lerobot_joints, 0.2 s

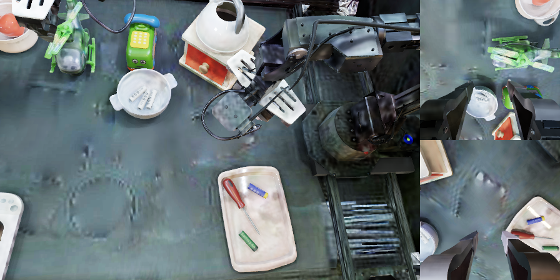R joints -2 -13 26 0 76 -41, 7 -191 172, 0 0 -100, -77 -64 0, 29. L joints 27 -2 9 0 85 29, 150 175 208, -2 2 -100, 100 -7 -2, 46. Camera -253 3 713, 33 -18 -92, -7 -98 17
{"right_j1.pos": -2.2, "right_j2.pos": -13.1, "right_j3.pos": 26.0, "right_j4.pos": 0.2, "right_j5.pos": 76.0, "right_j6.pos": -41.5, "right_grip.pos": 48, "left_j1.pos": 27.2, "left_j2.pos": -2.4, "left_j3.pos": 8.7, "left_j4.pos": -0.5, "left_j5.pos": 85.1, "left_j6.pos": 29.3, "left_grip.pos": 75}

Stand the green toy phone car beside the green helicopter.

{"right_j1.pos": -2.2, "right_j2.pos": -13.1, "right_j3.pos": 26.0, "right_j4.pos": 0.2, "right_j5.pos": 76.0, "right_j6.pos": -41.5, "right_grip.pos": 49, "left_j1.pos": 27.0, "left_j2.pos": -1.1, "left_j3.pos": 9.0, "left_j4.pos": -0.3, "left_j5.pos": 85.1, "left_j6.pos": 29.0, "left_grip.pos": 76}
